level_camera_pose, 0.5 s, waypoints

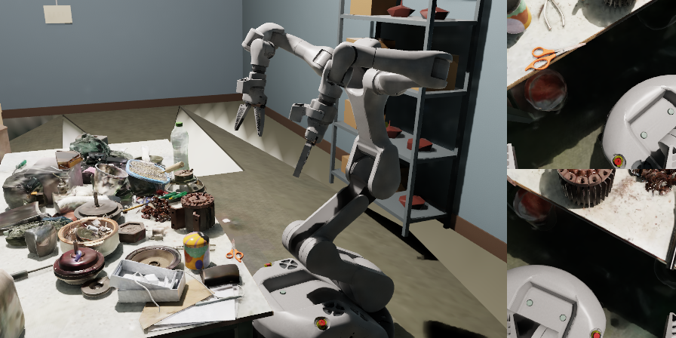R -22 542 1939, -17 97 -19, -74 0 67, 119. L 157 559 1548, -30 95 8, 25 0 97, 119. Base. Camera 859, 0 34 94, 100 0 0
R494635735483597481426500567119 L539640637470595508525500597119 B500500500

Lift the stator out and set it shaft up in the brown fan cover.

B525492503
